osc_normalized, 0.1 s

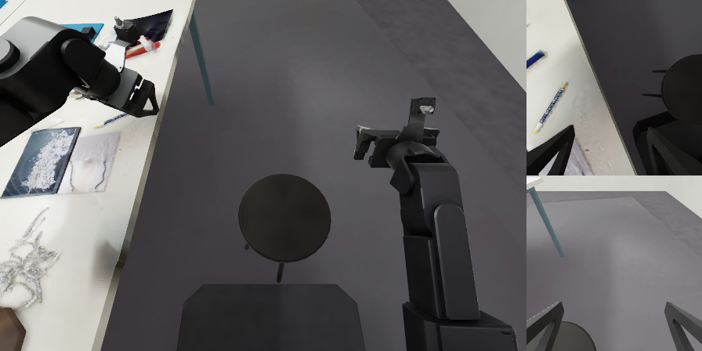R 552 -231 44, 93 0 -37, 0 -100 0, 99. L 580 277 95, 39 -9 -92, -37 -92 -7, 72. Base. Camera 217 25 431, 50 0 -86, 0 -100 0

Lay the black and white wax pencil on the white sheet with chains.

[0.000, 0.000, 0.000, 0.000, 0.000, 0.000, -0.98, 0.035, 0.054, -0.022, 0.031, 0.049, -0.104, -0.26, 0.000, 0.000, 0.000]
